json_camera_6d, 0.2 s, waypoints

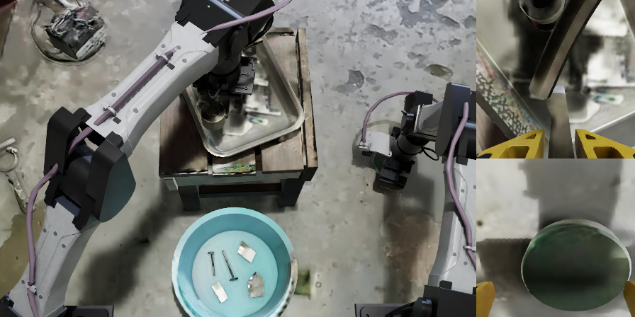R 389 13 1223, 0 35 94, 32 -89 33, 93. L -23 -122 858, 2 21 98, 99 12 -4, 19. Camera 1201, 0 -32 -95
{"right": {"position": [0.389, 0.013, 1.223], "rotation": [-0.946, -0.303, 0.114, 0.323, -0.886, 0.331], "gripper": 0.093}, "left": {"position": [-0.023, -0.122, 0.858], "rotation": [0.125, -0.971, 0.205, 0.992, 0.119, -0.043], "gripper": 0.019}}

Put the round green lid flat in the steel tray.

{"right": {"position": [0.390, 0.010, 1.224], "rotation": [-0.946, -0.303, 0.112, 0.323, -0.891, 0.319], "gripper": 0.094}, "left": {"position": [-0.017, -0.126, 0.856], "rotation": [0.001, -0.984, 0.176, 1.000, 0.000, -0.007], "gripper": 0.000}}
